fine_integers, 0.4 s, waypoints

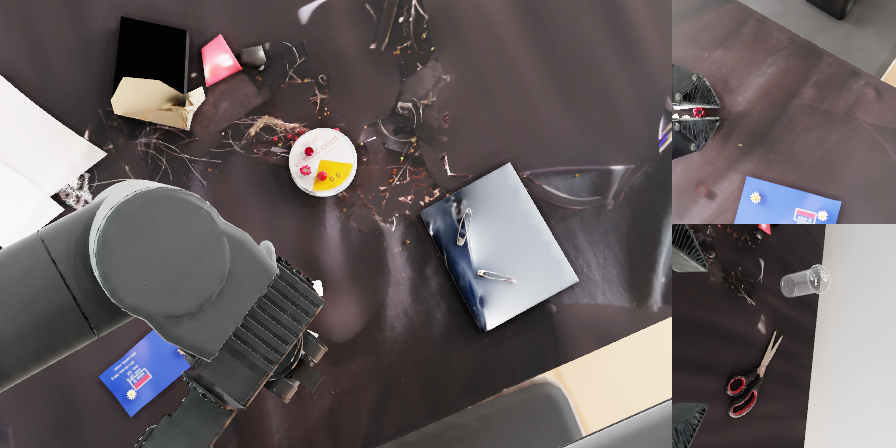R 369 -318 216, 76 25 -59, 30 -95 -2, 108. L 232 83 15, -1 -1 -100, 82 58 -1, 12. Camera 162 52 850, 20 -6 -98, -30 -95 0
36853,-31832,21558,-26449,-3947,-13278,10800,23179,8283,1519,14413,27890,-239,1159

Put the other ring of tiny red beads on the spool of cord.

36853,-31833,21559,-26449,-3946,-13278,10800,23179,8283,4519,14192,27960,-259,800
